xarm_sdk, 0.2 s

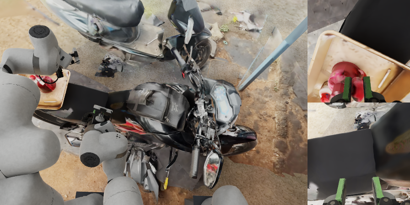R 444 291 975, 74 21 -64, -12 -90 -42, 38. L 644 504 1038, 8 25 -97, -89 -42 -18, 19. Camera 111 -21 1910, 40 3 -92, 3 -100 -2
right.set_servo_cartesian([444.1, 291.0, 975.5, -146.6, -40.0, -30.3])
right.set_gripper_position(358)
left.set_servo_cartesian([643.8, 504.5, 1037.5, -169.3, 10.7, -62.9])
left.set_gripper_position(176)

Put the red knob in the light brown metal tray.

right.set_servo_cartesian([473.9, 355.5, 940.9, -142.5, -36.9, -32.0])
right.set_gripper_position(354)
left.set_servo_cartesian([668.6, 555.8, 1033.8, -169.6, 13.0, -69.5])
left.set_gripper_position(4)
